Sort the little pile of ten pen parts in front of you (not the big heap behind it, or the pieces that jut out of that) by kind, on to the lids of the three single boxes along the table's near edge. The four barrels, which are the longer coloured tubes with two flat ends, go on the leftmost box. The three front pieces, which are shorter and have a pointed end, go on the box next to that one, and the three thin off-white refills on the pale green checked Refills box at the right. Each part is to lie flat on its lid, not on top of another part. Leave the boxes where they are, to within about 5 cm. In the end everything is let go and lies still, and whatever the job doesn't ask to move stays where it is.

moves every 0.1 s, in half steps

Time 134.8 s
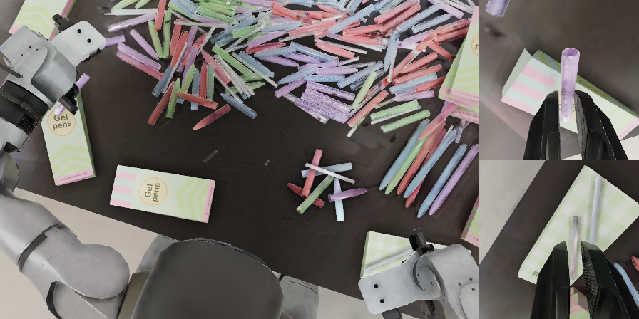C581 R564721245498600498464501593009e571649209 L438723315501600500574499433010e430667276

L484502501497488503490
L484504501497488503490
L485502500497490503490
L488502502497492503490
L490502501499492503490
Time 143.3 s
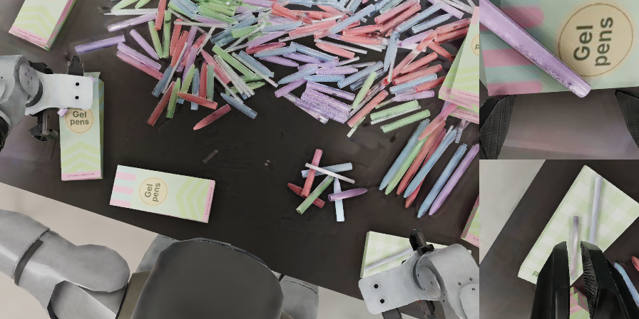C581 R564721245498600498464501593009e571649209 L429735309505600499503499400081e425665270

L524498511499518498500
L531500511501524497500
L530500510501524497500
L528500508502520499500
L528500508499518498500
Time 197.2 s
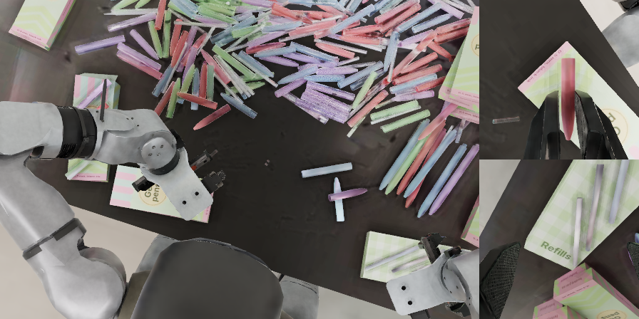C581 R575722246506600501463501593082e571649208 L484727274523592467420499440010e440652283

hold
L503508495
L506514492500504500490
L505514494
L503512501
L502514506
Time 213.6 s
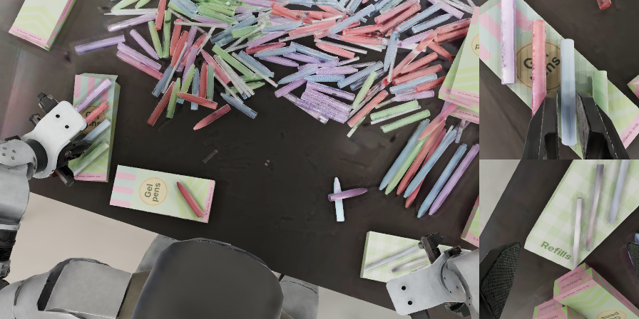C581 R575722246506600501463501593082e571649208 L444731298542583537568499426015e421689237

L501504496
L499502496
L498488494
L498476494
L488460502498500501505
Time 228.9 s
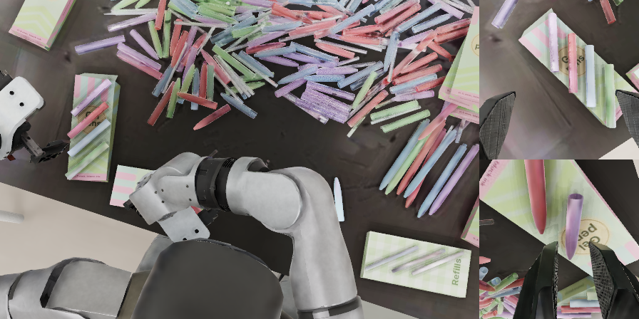C581 R473727277489598515420500440022e516657266 L434714302541584537568499427082e417680241

R503500495
R503500495
R501500496
hold
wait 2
R507500502500502500500e504498501
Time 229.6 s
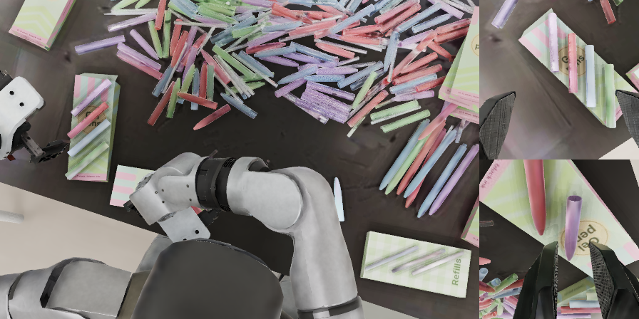C581 R473727276489598515420500440022e517657267 L434714302541584537568499427082e417680241

R523502514504506499500e516494504
R547502531507508496500e529488506
R577504547510512493500e544482507
R603504554512514490500e556476506
R623504554514518490500e568472502
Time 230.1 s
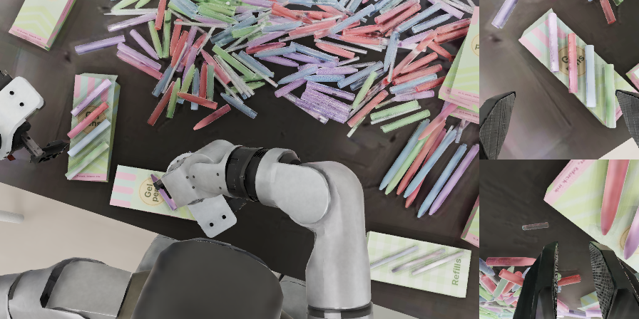C581 R487726285494598521414505449022e525653267 L434714302541584537568499427082e417680241

R639504545511520488500e576470495
R652504531509522489500e582468487
R659504512505522490500e585468478
R655504492502524493500e587470469
R646506470497526497500e584474460
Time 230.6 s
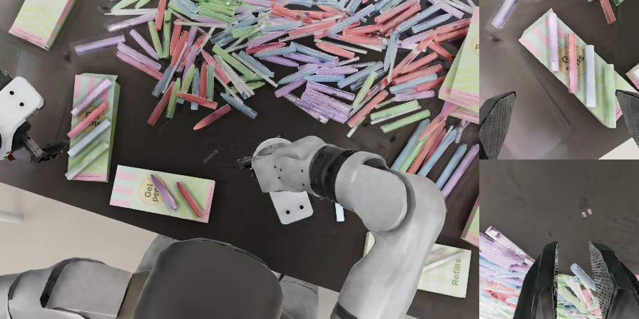C581 R519726290503597526406511468022e544647263 L434714302541584537568499427082e417680241

R628508452494526500500e578478455
R609508439493526504500e570482449
R586510432492524509500e562486450
R563510432493520511500e552490451
R543510436493516511500e540494459
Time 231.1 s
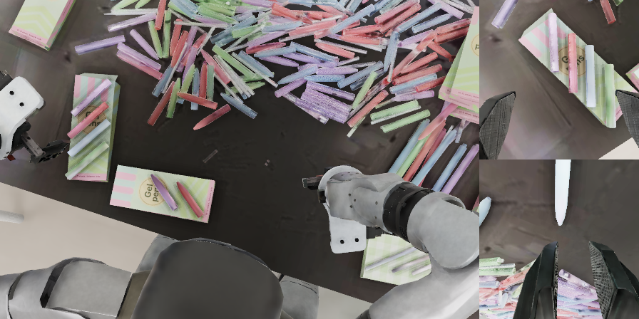C581 R539726279501598522401504489022e558643253 L434714302541584537568499427082e417680241

R528508447494512508500e527496466
R516506464495506506500e517498480
R508506479e508500491
R505506488
R504506492
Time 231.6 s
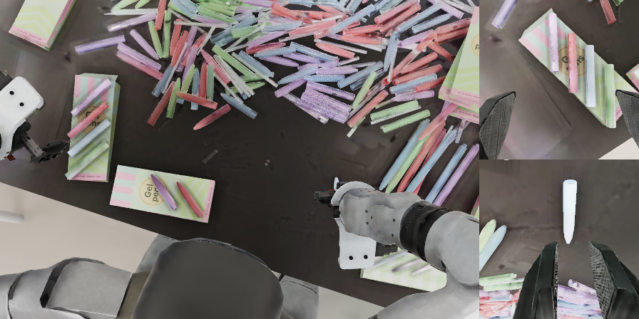C581 R542726274498598521400500493022e562643249 L434714302541584537568499427082e417680241

R504504492
R503504491
R503506491
R504504492
R504504492
R506504492
R506504492
R506506492
R504506492
R504504492
R503504491
R503506491
R504504492
R504504492
R504504492
R504506492
R504504492
R504504492
R503506491
R504506492
R504504492
R504504492
R503506491
R505522494
R505538496
R506540498
R504532501e515538502
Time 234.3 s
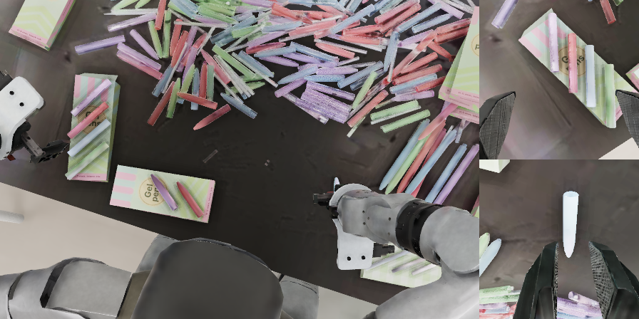C581 R542731274498598520400499493022e562646251 L434714302541584537568499427082e417680241

R504526499e517536495
R503524501
R501522504501494497500
R502524499
R501518497499496498478e510524497
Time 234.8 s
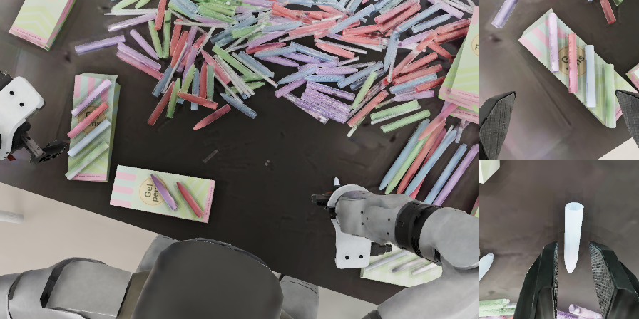C581 R542736274499598520400500493017e564652251 L434714302541584537568499427082e417680241

R501512496500498500478e510520493
R497506497499498503490
R496508495498496501491
R498508492498498501491
R498508492498498501491
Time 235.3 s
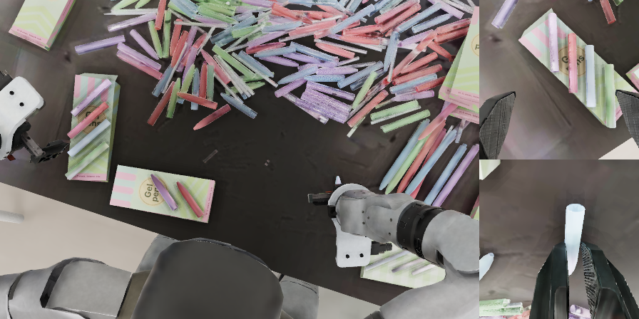C581 R542736275498598521400500492010e565653249 L434714302541584537568499427082e417680241

R498494492
R500480492
R499448490
R496426487
R495448483494498500491
R494482481492498500491
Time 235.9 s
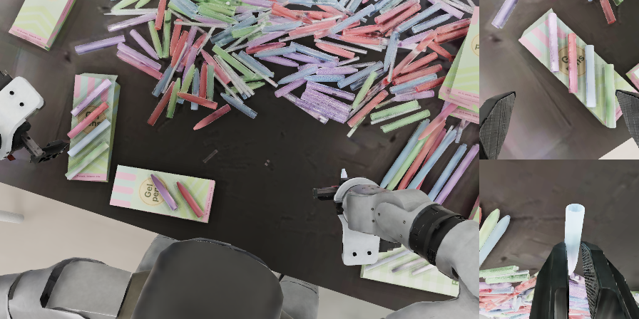C581 R543725275499597522400500492010e566645245 L434714302541584537568499427082e417680241

R495504485492498500491e505508496
R497504490e505508496
R498504492
R501502496
R501504496
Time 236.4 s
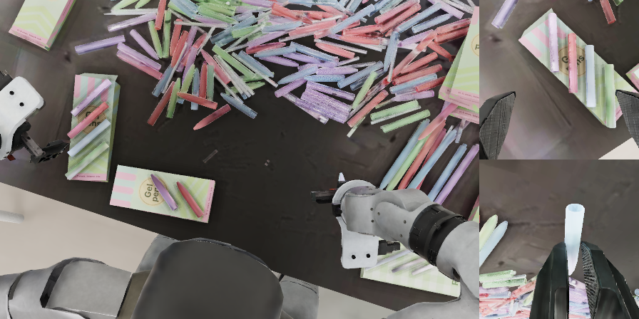C581 R542725274498598520400500491010e566646245 L434714302541584537568499427082e417680241

R501504496
R501504496
R501504496
R500504494
R501504496
R500504494
R500504494
R500504494
R500504494
R500504494
R501504496
R501502497
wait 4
R473488500502494499491
R444476503504488501491
R443474505505490503491
R435480507505490503491
R427486508505488503491
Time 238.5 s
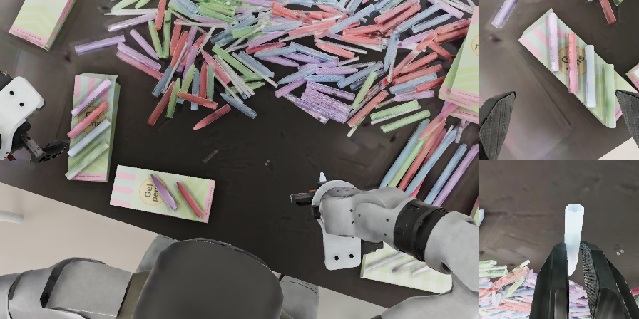C581 R533722274497598521401501483010e563645249 L434714302541584537568499427082e417680241

R411486509505484503491
R442488508505492503491
R442490509506492505491
R434494510508490504491
R413496510508486504491
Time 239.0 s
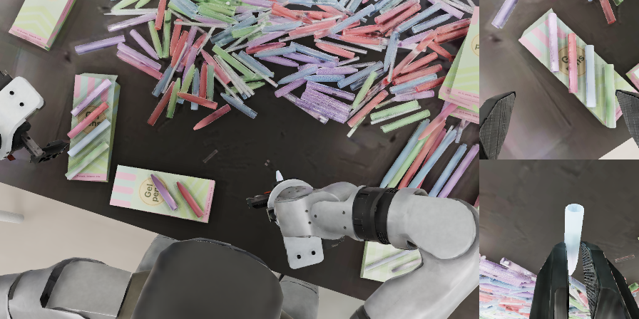C581 R517722275494597523404500472010e554646257 L434714302541584537568499427082e417680241

R442494508505494503491
R442494509505494503491
R435494512505492503491
R412494513506486505491
R441492512506494505491
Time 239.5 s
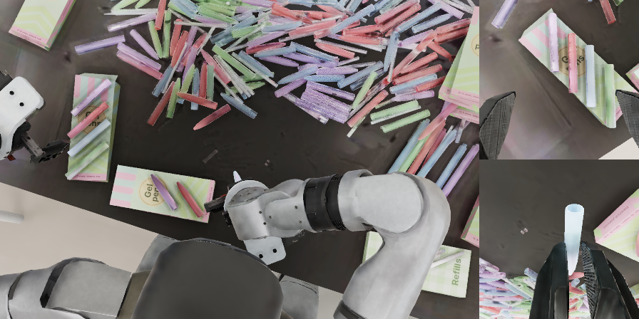C581 R503722275491597524407500463010e543649264 L434714302541584537568499427082e417680241

R441492514506494505491
R433492514506490505491
R412492513506486505491
R441490512506492505491
R440490510506492505491
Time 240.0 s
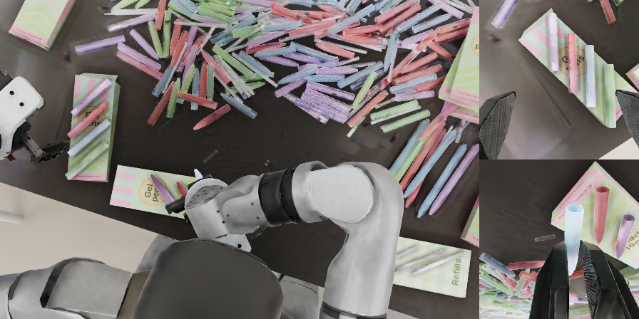C581 R489722276487596526411500455010e532651267 L434714302541584537568499427082e417680241

R433492512506490505491
R412492513506486505491
R439490513504494505491
R439492513504494505491
R430496511504492507491
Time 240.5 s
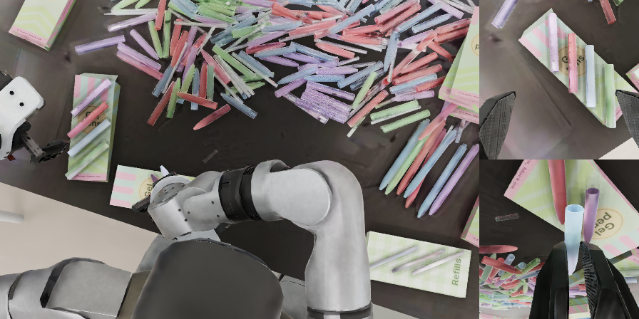C581 R476722277484595527415501447010e521653267 L434714302541584537568499427082e417680241

R413498510504486507491
R431516513504490507491
R450536513504492505491
R475536514
R492526515
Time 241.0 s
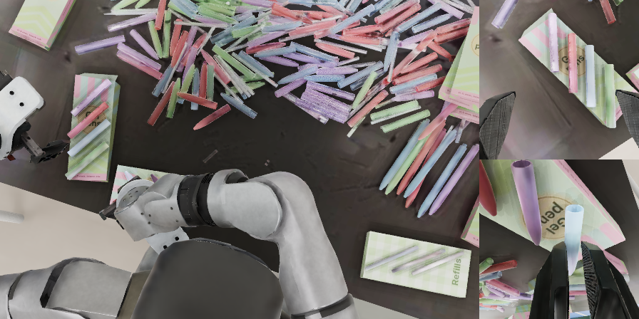C581 R464728277480594527420500440010e511658265 L434714302541584537568499427082e417680241

R500516513
R499518509
R496508508503502501514
R498504507503502501507
R499496504
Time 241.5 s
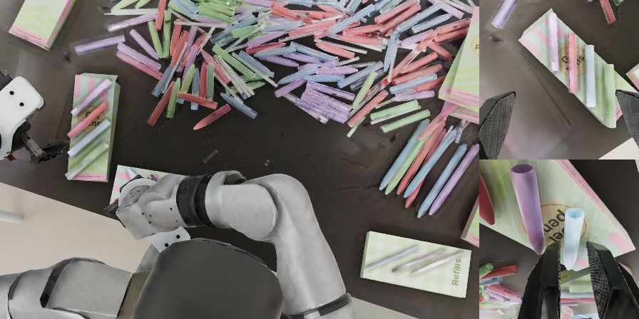C581 R464731278480594527420500440018e510660265 L434714302541584537568499427082e417680241

R497494505
R497480505
R497468505
R497448503499500504505
R495436497497502503505
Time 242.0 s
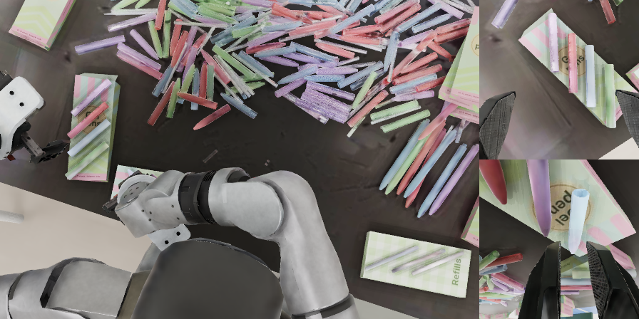C581 R465725279480594529420501440020e511657265 L434714302541584537568499427082e417680241

R495428497497502503540
R492428494497500503540
R494452495497500503540
R492474494497500503529
R495490497499502503517
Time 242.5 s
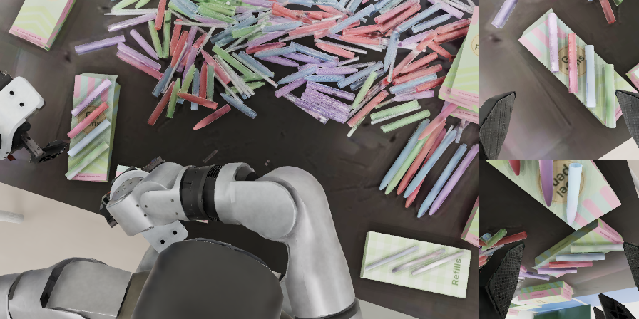C581 R464716279480594528420501440076e513650265 L434714302541584537568499427082e417680241

R494490502499502504506
R494492502
R494492502
R494492502
R495492504
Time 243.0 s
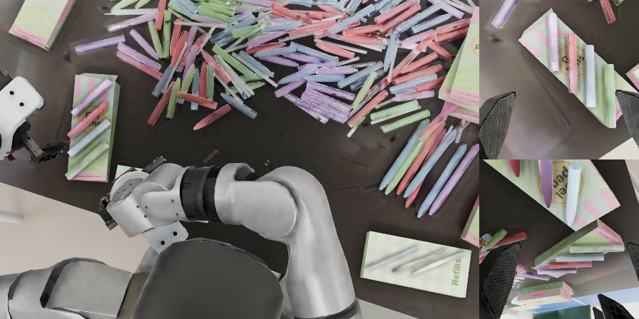C581 R464716278480594528420501440082e513650265 L434714302541584537568499427082e417680241

R495492504
R495492504
R495492506
R495492504
R495492506
R495492506
R495492504
R495492504
R495492504
R495492504
R495492504
R497494503
R497496503
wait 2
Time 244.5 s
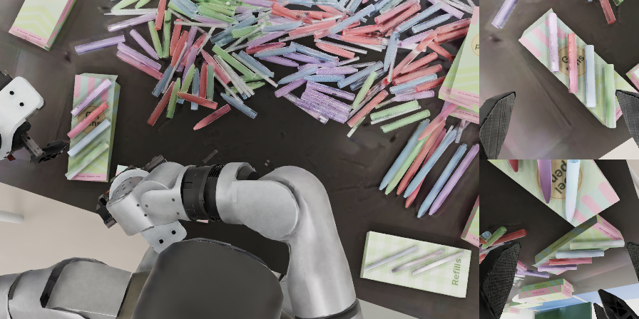C581 R464715279479594528420500440082e514650265 L434714302541584537568499427082e417680241

hold
hold
hold
hold
hold
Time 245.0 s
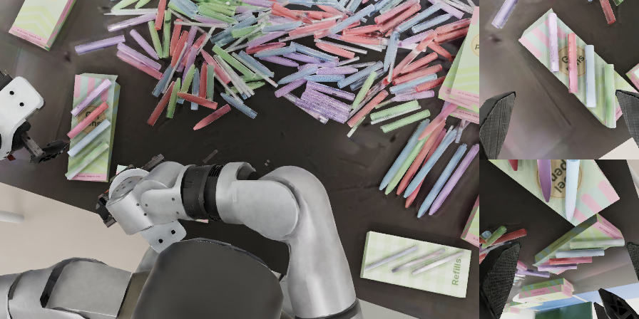C581 R464715279479594528419500441082e514650265 L434714302541584537568499427082e417680241

hold
hold
hold
hold
hold
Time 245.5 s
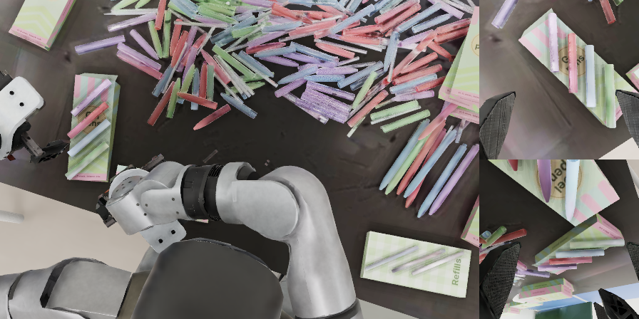C581 R464715279479594528419500441082e514650265 L434714302541584537568499427082e417680241

done
